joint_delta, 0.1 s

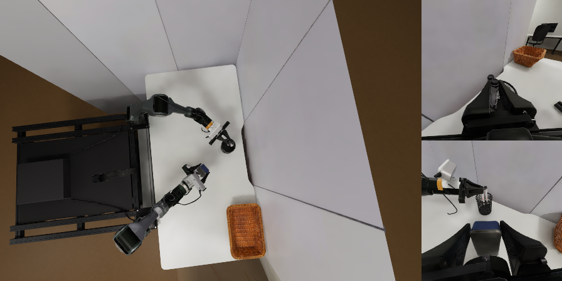R joints 33 93 -40 4 -20 -4, 355 -51 185, 72 51 -47, 58 -82 0, 56. L joints -11 127 -69 50 -56 -29, 514 86 136, 66 -73 -18, -74 -67 0, 16. Camera 392 -58 1320, 2 14 -99, 99 -13 0

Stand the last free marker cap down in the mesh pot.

R500500500500500500459 L505506497493499508484
